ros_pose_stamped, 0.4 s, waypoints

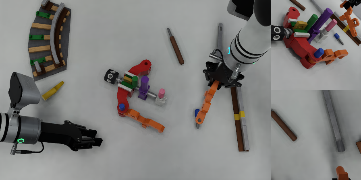R 387 -179 104, 3 6 -100, -39 -92 -7, 14. L 263 112 68, 3 -79 -61, -69 -46 56, 28. Camera 110 14 790, 35 0 -93, 0 -100 0
right_pose: {position: {x: 0.3865, y: -0.1790, z: 0.1040}, orientation: {x: -0.979, y: 0.200, z: -0.010, w: 0.033}}
right_gripper: {position: 0.0138}
left_pose: {position: {x: 0.2635, y: 0.1119, z: 0.0677}, orientation: {x: 0.835, y: -0.330, z: 0.176, w: 0.404}}
left_gripper: {position: 0.0280}

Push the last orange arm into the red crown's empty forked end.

right_pose: {position: {x: 0.4072, y: -0.1687, z: 0.1394}, orientation: {x: -0.912, y: 0.407, z: -0.004, w: 0.058}}
right_gripper: {position: 0.0000}
left_pose: {position: {x: 0.2634, y: 0.1120, z: 0.0676}, orientation: {x: 0.835, y: -0.330, z: 0.175, w: 0.404}}
left_gripper: {position: 0.0287}
